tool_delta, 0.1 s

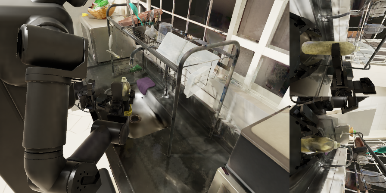R -101 555 798, 7 17 98, 100 -2 -7, 57. L -103 629 782, 99 1 -15, -15 -3 -99, 91. Camera 768, 0 59 80, 100 0 0

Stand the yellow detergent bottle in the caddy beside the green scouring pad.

R500500500500500500460 L502501516499501500486
